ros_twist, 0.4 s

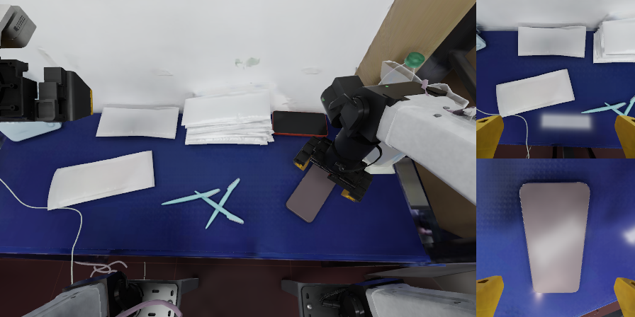R 253 -190 76, -1 -2 -100, -61 -79 2, 94. L 269 279 300, 47 1 -88, 3 -100 0, 94. Camera 63 0 544, 45 1 -89, 2 -100 -1

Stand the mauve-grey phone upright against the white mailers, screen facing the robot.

right_twist: {linear: {x: 0.000, y: -0.001, z: -0.003}, angular: {x: 0.00, y: 0.00, z: 0.00}}
right_gripper: {position: 0.094}
left_twist: {linear: {x: 0.000, y: 0.000, z: 0.000}, angular: {x: 0.00, y: 0.00, z: 0.00}}
left_gripper: {position: 0.094}
